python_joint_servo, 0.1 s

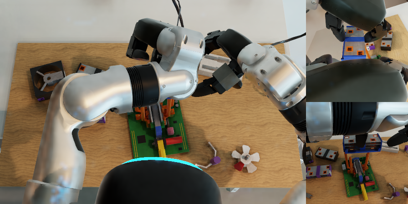R joints -71 -49 44 -2 59 75 1, 324 -40 229, -23 85 -48, 94 7 -32, 79, tips -33 34 136, -37 127 128, -56 40 57. L joints -100 15 -92 21 24 70 -83, 311 27 219, -44 23 -87, 90 10 -43, 43, tips 4 58 133, 6 109 136, 43 42 57. Camera 0 0 859, 38 4 -92, 9 -100 -1
right.servo_j([-1.244, -0.863, 0.769, -0.030, 1.028, 1.307, 0.024])
right.gripper.move(0.079)
right.move_thumb(-0.033, 0.034, 0.136)
right.move_index(-0.037, 0.127, 0.128)
right.move_middle(-0.056, 0.040, 0.057)
left.servo_j([-1.754, 0.254, -1.604, 0.373, 0.419, 1.220, -1.447])
left.gripper.move(0.043)
left.move_thumb(0.004, 0.058, 0.133)
left.move_index(0.006, 0.109, 0.136)
left.move_middle(0.043, 0.042, 0.057)

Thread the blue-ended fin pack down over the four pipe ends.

right.servo_j([-1.227, -0.820, 0.742, -0.041, 1.059, 1.340, -0.046])
right.gripper.move(0.085)
right.move_thumb(-0.033, 0.035, 0.136)
right.move_index(-0.036, 0.126, 0.128)
left.gripper.move(0.000)
